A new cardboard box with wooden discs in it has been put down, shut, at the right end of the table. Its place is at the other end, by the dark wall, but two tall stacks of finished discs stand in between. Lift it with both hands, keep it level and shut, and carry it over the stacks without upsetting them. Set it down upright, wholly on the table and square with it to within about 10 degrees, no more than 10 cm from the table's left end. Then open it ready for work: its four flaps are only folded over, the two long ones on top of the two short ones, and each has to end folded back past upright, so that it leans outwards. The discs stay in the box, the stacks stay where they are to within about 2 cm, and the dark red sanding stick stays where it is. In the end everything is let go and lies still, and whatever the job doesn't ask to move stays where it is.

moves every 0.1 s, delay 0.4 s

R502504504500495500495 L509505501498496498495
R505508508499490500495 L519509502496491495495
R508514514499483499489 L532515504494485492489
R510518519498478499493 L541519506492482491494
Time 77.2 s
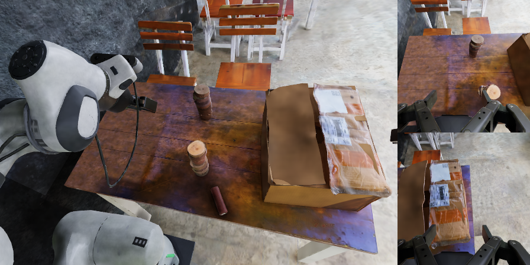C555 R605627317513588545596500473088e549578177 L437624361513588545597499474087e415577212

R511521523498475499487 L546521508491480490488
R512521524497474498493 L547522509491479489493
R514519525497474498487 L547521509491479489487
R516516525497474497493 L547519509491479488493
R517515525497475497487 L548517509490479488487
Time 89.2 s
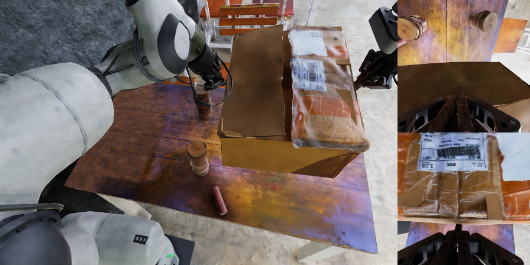C555 R586627363459591509517497599000e581551243 L499626381540589521511472596000e432551256

R428469506499498504500 L515472481498508493500
R424470507499498504500 L510473482498508493500
R432472507500498504500 L518475480499508493500
R430473508500498504500 L516475480499508493500
R427474510501499504500 L512477481499508494500
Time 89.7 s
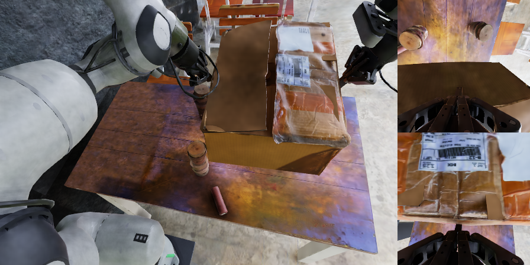C555 R576623365458591509517498599000e581551242 L489623383541589521510472596000e431551254

R435475510501500504500 L520478478498508494500
R429476513502500504500 L514479479498508493500
R427477514502500504500 L512480480498508493500
R421477516502501504500 L505481481498508493500
R430479515502501505500 L514481480498508493500
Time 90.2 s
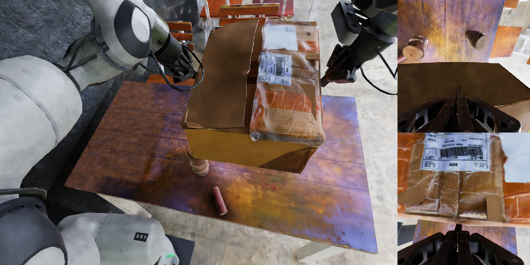C555 R564621365459591507516500599000e580551242 L477621386541589521511472595000e430551255

R428480517502501505500 L512481481498508493500
R428481518502501505500 L512482482497508493500
R422482521502501505500 L506483483497508494500
R431483520502501505500 L514483483497508494500
R427485523502501505500 L511484486497509493500
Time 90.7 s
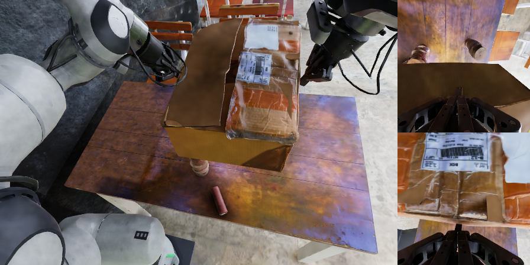C555 R551620366460591506516500599000e578550243 L465621388541589522511471595000e428551255

R428486525502502505500 L511484487497509493500
R422486528502502505500 L505485489497509493500
R431486527502502504500 L514485488497509493500
R428486529502502504500 L511485489497509493500
R428486530502502504500 L511485488497509493500
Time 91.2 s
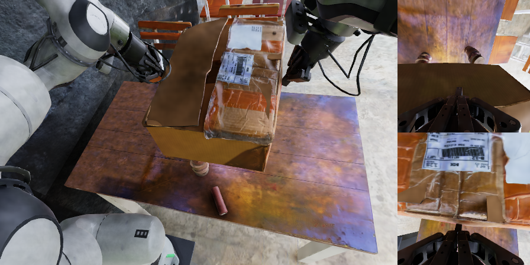C555 R539619367459591506515500599000e576550244 L453620390540589522511471595000e427551256

R437485530502502504500 L519485486497509493500
R432485531502502504500 L514485487497508492500
R426485532503502504500 L509485488497509492500
R433485531503502504500 L516485486497509492500
R431486531503502504500 L513485487497509492500
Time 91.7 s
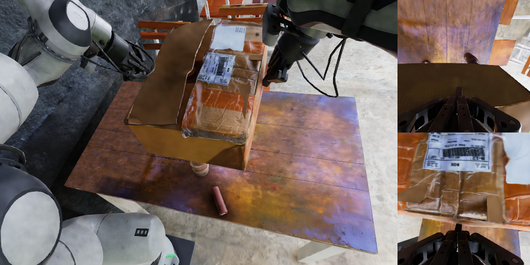C555 R527619368459591506516500599000e574550246 L441620392540589522512471595000e426551259

R427487532503502504500 L510485488497509493500
R436487531503502504500 L518485486496509493500
R430488532503502504500 L513484487497509492500
R428488532503502504500 L511484488497509492500
R436488531503502504500 L518484486497509492500
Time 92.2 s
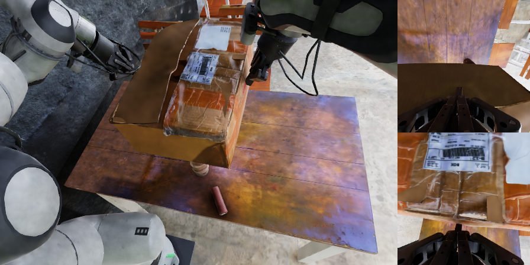C555 R515618370460591506516500599000e569551250 L429620395541589522512471595000e425550264

R430489532503502504500 L513484488497509492500
R425490533503502504500 L509484489497509492500
R433489532503502505500 L516484487497509491500
R430490533503502505500 L514484488497509491500
R427491534503503505500 L510483489497509491500
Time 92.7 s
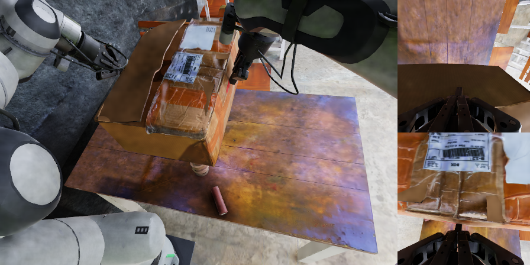C555 R504618372460591506516500599000e564552253 L418621397540589521513471595000e423550269

R435491532504503505500 L519483488497509491500
R429491533504502504500 L513482489498509491500
R427492532504502504500 L511482490498509491500
R435492531503502505500 L519482488498509490500
R430492532503502505500 L514482489498509490500
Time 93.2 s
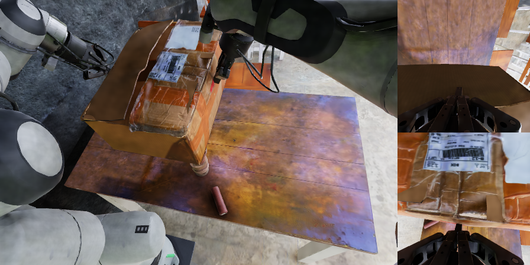C555 R492617375460591506517501599000e559553258 L406621400540589521513472595000e422550275

R425493533503502505500 L510482491498509490500
R433493531503502505500 L518481490498509489500
R430495531503501505500 L516481492498508489500
R426496530503501505500 L513480494499508488500
R435496528503501505500 L522480493499508488500
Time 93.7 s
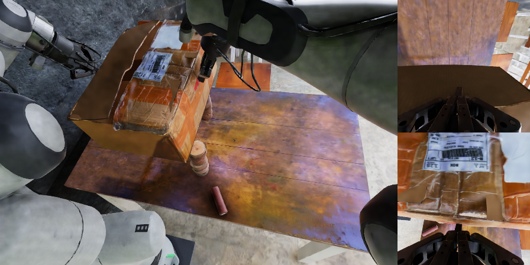C555 R481617377460591507518500598000e554555262 L395621402539590520514473595000e420551281

R429496528502501505500 L516479494500509487500
R427497528502501505500 L515478496500509487500
R421499528502501505500 L509479498500509486500
R430500527502501505500 L518479497500508486500
R427503527502501505500 L516481499500508486500
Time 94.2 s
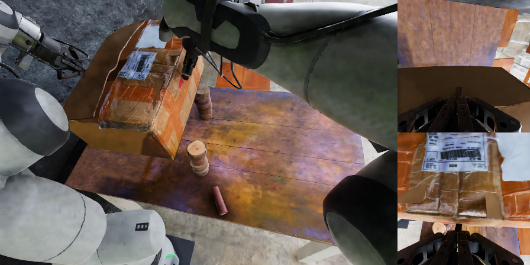C555 R469616381460591508519499598000e547559267 L383622403537591518515475596000e417552289

R427505526502501506500 L516482499501508486500
R425512526502501506500 L514489499501508486500
R434511524502500506500 L523487496501508486500
R433519524502500506500 L522494497501508485500
R435522523502500506500 L523495497501508485500
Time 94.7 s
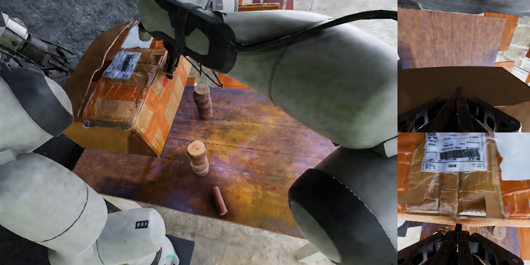C555 R458616383460591509519499598000e541563272 L371623405537591517516475596000e414555297

R434530523502501507500 L523503497501508485500
R433536522502501507500 L522509497501508485500
R435539523503501507500 L524511498501507485500
R437542524503502508500 L526515499502507485500
R439544523504502508500 L528517500503506485500
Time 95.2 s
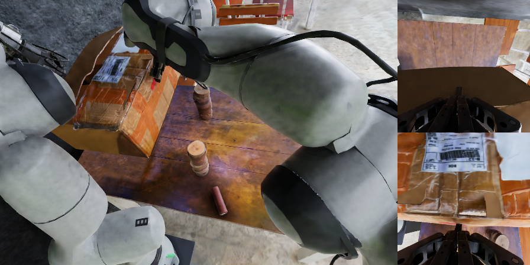C555 R445621386461592508519499598000e534571279 L359630408537591516517476596000e410559306

R442542522504502508500 L531516500503506485500
R445543520503501508500 L534518499503506485500
R447544519503501509500 L537519498503506485500
R449542519503501509500 L539518498503505485500
R452543519504501509500 L541520497503505484500
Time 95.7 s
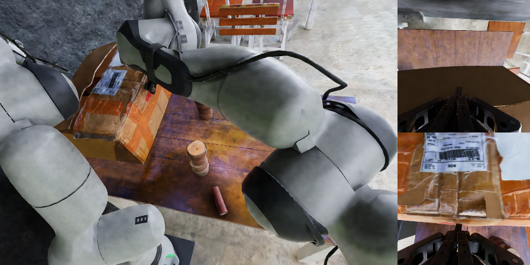C555 R437635388462592507519500598000e529577283 L351642409538591515518477596000e406564313

R455544518504501509500 L544521496503505484500
R457545517504501509500 L547522495503505484500
R460546515503501509500 L549523495503505484500
R463544514503500509500 L552521495504505483500
R464542513503500509500 L554519495504504483500
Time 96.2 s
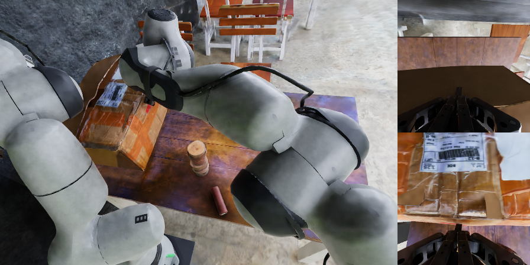C555 R431653390463592508520500598000e524584286 L345660411537592514519478596000e402570320

R465534513504499509500 L555512495504504483500
R466527513504499509500 L556506494504504483500
R467520513504499510500 L556499495504504483500
R467516513504499510500 L556495494504504483500
R467512513504498510500 L556492494504504483500
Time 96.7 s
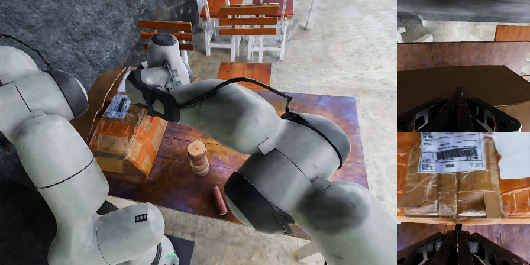C555 R429670391463593508522500598000e521589288 L343677411537592513519478596000e400575325

R467510513504498510500 L556491494503504483500
R467510513503498510500 L555492493503504484500
R467511513503499510500 L555493493503504484500
R472513512503498508500 L550495493503504485500
R477516511503498506500 L545498492502504487500
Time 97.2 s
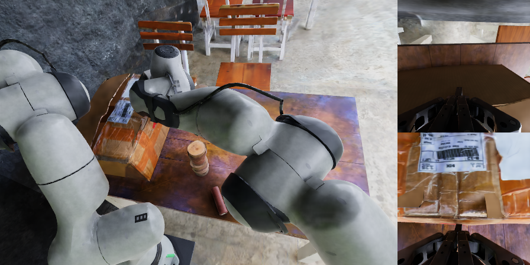C555 R429678390464593508522500597000e520592289 L343684411537592514519478596000e400578327

R483517511502498504500 L536499493502503489500
R490518510502498503500 L527501494503502492500
R496516511501498501500 L517500495503502494500
R503514511501498500500 L507499497504501496500
R508510511 L500495497504501497500
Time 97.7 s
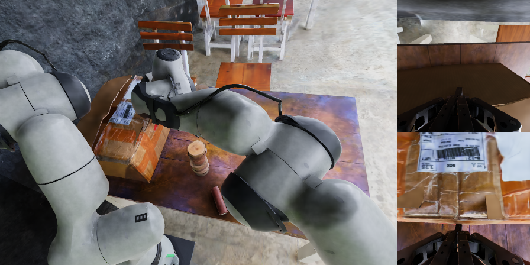C555 R429681390464593507522501597000e520593289 L343685412538592514520478596000e399578327

R514508510 L494491498504501497500
R514508510 L494491498504501497500
R515495510 L494478498504501497500
R516485509 L494466497504501497500
R516490508500497498500 L496468496503501496500
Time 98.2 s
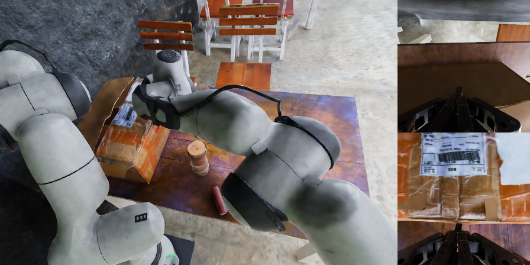C555 R430682390465593507522501597000e520593289 L344686412538592514520478595000e399578327

R517498507499497498500 L498473493502500496500
R517510507499498497500 L499481490502500496500
R518519508499498496500 L500487489501500496500
R519524508499498496500 L501489488501500496500
R519524508499498496500 L501489489501500496500
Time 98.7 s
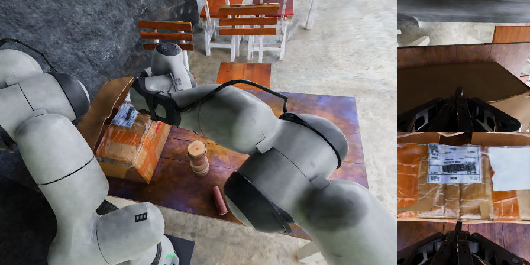C555 R429675390463592509522500597000e521590288 L342682414537592515521476595000e399578327

R516521509499498496500 L500489490501500497500
R511515509500498497500 L501491494
R504509507 L502494497
R498503505 L504499499
R495498504 L504502500
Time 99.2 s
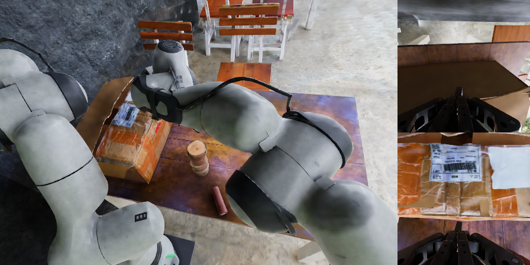C555 R432674390463593507522501598000e522589288 L341679413539591515520476595000e399577326

R494496503 L503504500
R496497503 L502503500
R499499502
hold
R501502501 L498500501
